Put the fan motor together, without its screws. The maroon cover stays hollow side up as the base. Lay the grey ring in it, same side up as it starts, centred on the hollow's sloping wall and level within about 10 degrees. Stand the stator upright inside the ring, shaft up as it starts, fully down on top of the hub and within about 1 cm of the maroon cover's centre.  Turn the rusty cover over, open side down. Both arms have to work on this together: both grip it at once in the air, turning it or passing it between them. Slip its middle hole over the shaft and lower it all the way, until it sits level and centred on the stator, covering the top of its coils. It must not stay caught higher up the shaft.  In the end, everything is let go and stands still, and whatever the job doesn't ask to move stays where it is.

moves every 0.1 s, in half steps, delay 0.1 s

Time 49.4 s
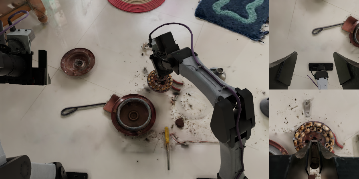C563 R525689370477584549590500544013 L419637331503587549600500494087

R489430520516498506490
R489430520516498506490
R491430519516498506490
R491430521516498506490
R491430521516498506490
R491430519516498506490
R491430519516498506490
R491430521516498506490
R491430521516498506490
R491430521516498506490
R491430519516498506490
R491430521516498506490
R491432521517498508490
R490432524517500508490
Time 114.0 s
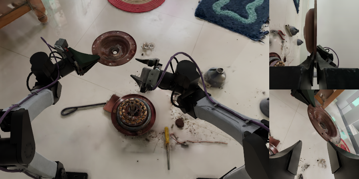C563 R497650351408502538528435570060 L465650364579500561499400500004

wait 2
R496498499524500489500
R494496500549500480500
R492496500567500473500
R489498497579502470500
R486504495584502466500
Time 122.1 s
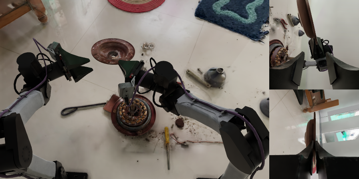C563 R484651357408504540514410541004 L457650356587505550503400505052

R557372474402478566497 L471500477483508507500
R553374467398476565497 L479506468481508507500
R551384459393474565497 L487508460481506505500
R550394455388472562497 L492510455481506505500
R549402451383472559497 L495510452481508507500
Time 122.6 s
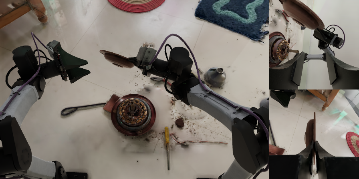C563 R494649359407502538536474590004 L457650351590511542508401508052

R549406451381472558497 L497510453481508507500
R547416452378472554497 L500510448481510507500
R547430454375472551497 L501512444479510508500
R548446456370472548497 L504510441479512506500
R546466454365474545497 L507508436479514506500
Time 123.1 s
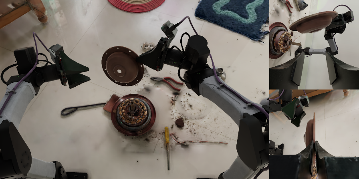C563 R501643357405500532528550582004 L458651345592517535514402511052

R545476452362474542497 L507510434478514504500
R541484445376476538497 L507510434476514504500
R537496440389476535497 L507512434476514503500
R530514436414476526497 L507512436474514503500
R526522435439478519497 L506514438472514504500
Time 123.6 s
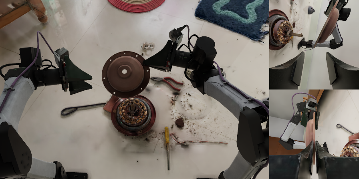C563 R507645352403501525505599515004 L461651335595523523521403510052

R522530438466480511497 L506514440469512502500
R518540439484482509497 L504516441469512502500
R517546441495482505497 L500514454469506502500
R513554442499484504497 L493512469474502503500
R514550446503484503497 L491508482476498503500
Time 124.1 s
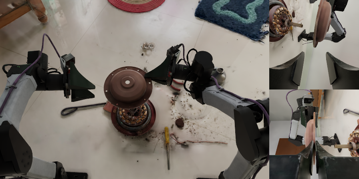C563 R508657344402502520501600497004 L464652328596525514523403512052

R513544451505486505497 L490508486478498502500
R513530455505486505497 L489508489476496503500
R512520459507486504497 L489508489476496503500
R509504464507486504497 L489508491475496501500
R509494466505488505497 L489508491477496500500
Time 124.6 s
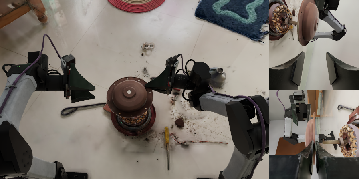C563 R509666342402502519501600496004 L464652327596525513524404511052

R509492466505488503497 L489508491477496500500
R509492466503488503497 L489506491477496500500
R510494468502488501497 L489506491475496501500
R510494468501488502497 L489506491475496501500
R510494468501488502497 L489506491475496501500
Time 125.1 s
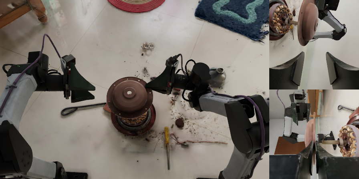C563 R509666341402501518500600498004 L464652327596525513524404511052

R510494468501488502497 L489508491475494501500
R510494468501490502497 L489506491477494500500
R510494468501490502497 L489506491477494500500
R510494468501490502497 L489508491477494500500
R509492471502490501497 L489508491477494500500
R509492471502490501497 L489508491475494501500
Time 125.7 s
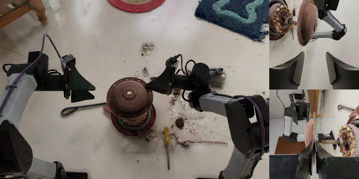C563 R509666341402501518501600497004 L464652327596525513524404511052

R507488473503490503497 L489508491475494501500
R508486477503492503497 L489508491475494501500
R508488477503492503497 L489508491477494500500
R507488479502492501497 L489508491477494500500
R507490479502492501497 L493506489477496500500
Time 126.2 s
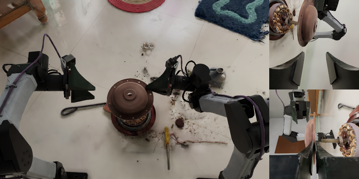C563 R509666340401501517500600498004 L464652327596526513524404511052

R507490479501492502497 L493506489477496500500
R507490479501492502497 L493506489477496500500
R507490481501492502497 L491506490477496500500
R507490481502494501497 L493506489477496500500
R507490481502494501497 L493506489477496500500
R507490481501494502497 L493506489477496500500
R507490481501494502497 L491506490477496500500
R507490481502494501497 L491506490477496500500
R507490481502494501497 L491506490477496500500
R507490481501494502497 L492506492479496500500
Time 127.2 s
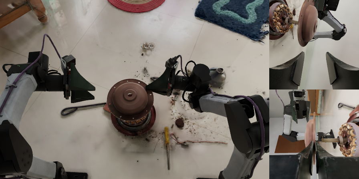C563 R509666340401501516500600498004 L464652327596526513524404513052

R507490481501494502497 L492506492479496500500
R507490481502494501497 L492506492479496500500
R507490481502494501497 L493506491479496500500
R507490481502494501497 L493506491479496500500
R507490481501494502497 L492506492479496500500
R507490481501494502497 L492506492479496500500
R506488484502494501497 L492506492479496500500
R506486486502494501497 L492506492479496500500
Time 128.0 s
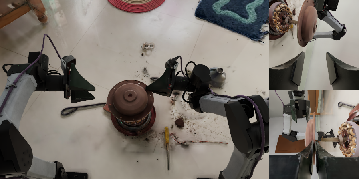C563 R509667339401501516500600497004 L464652327596526513524404513052

R506486486502494501497 L492506492479496500500
R507486488502496501497 L492506492479496500500
R507486488 L493504491482496501500
R505486488 L494502493485496500500
R505486488 L496500495490498501500
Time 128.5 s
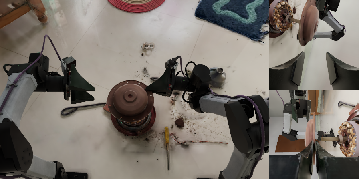C563 R509667339401501515500600497004 L464653326596527512524405517052

R507486488 L498498494492498500500
R507486488 L498498494492498500500
R505486488 L499498496494498500500
R505486488 L499498496494498500500
R507486488 L499498496494498500500
R507486488 L497498497494498500500
R507486488 L499498496494498500500
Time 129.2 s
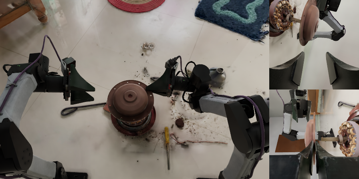C563 R509667339401501515500600497004 L464653326595527512525405519052

R505486488 L498498494
R505486488 L499498496
R506484490 L499498496
R506484490 L499498496
R506484490 L499498496
R506484490 L499498496
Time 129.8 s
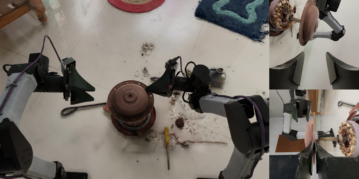C563 R509667339401501515500600497004 L464653326595527512525405520052

R506484490 L499498496
R506484490 L499498496
R506484492 L499498496
R505482495
R503484497
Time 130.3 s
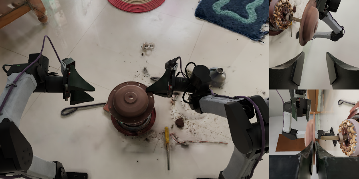C563 R510667338401501514500600497004 L464653326595527512524405522052

R502490499
R502492499
R502492499
R505508505
R507522509
R507524509
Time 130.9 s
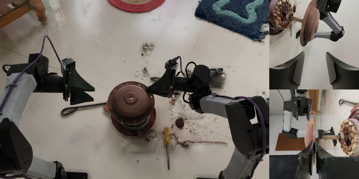C563 R510666337401500513500600498004 L463653326595527512524406522052

R505538509
R506550513496504499497
R506556513491504498497
R506550513491504498497
R506542515494504500497
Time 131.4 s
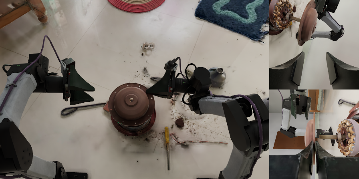C563 R510668337401499512499600501004 L463653326595527512524406522052

R504542513494504500497
R504544513494504500497
R505546511493504498497
R505542511493504498497
R505536511493504498497
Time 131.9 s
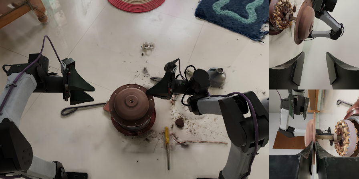C563 R510671337401498512498600502004 L463653326595527512524406522052

R505532511493504498497
R505532511493504498497
R505532511493504498497
R505532511493504498497
R505532511491504498497
R505532511491504498497
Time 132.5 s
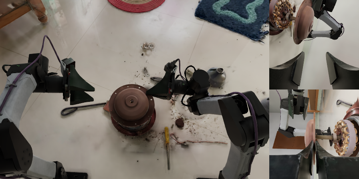C563 R510671337401498512498600502004 L463653326595527512524405522052

R505532511491504498497
R505534511491504498497
R505534511491504496497
R505534511491504496497
R505534511489504497497
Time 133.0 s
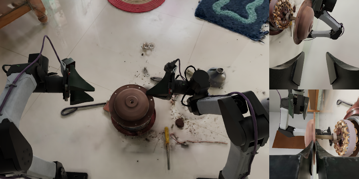C563 R510671337401498512498600503004 L463653326595527512524405522052

R505534511489504497497
R505534511491504496497
R505534511489504497497
R505534511489504497497
R505534511489504497497
R505534511489504497497
R505534511489504497497
R503528510491504498497
R502518508493502498497
R499506504
R499502504
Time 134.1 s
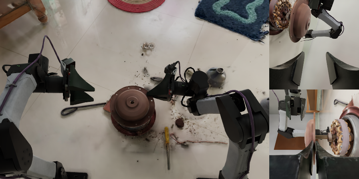C563 R510675338401499512499600499004 L463653326595527512524405522052

R499502504
R499502504
R499502504
R499502504
R499502504
R499502504
R499500504
R499500504
R499500504
R499498504
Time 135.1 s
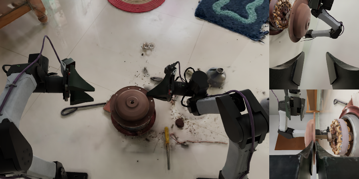C563 R510676338401500512500600498004 L463653326595527512524405522052

R499498504
R499498504
R499498504
R499498504
R500504506
R500508508
R500512508502502501497
R500504508
R500496508507502502497
R500486506509502504497
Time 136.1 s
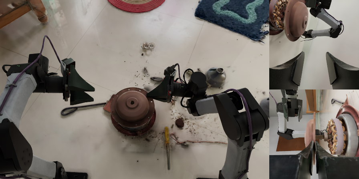C563 R510679338401501513501600494004 L463653326595527512524405522052

R500486506509502504497
R500486506509502504497
R500486506509502504497
R499486504509502504497
R499486504509502504497
R501486504511500503497
R501486504511500503497
R501486504509500504497
R501486502509500504497
R499486502509500504497
R499486502509500504497
R499486502509500504497
R499490502509500504497
R499496502509500504497
R499502502509500502497
R499506502507500502497
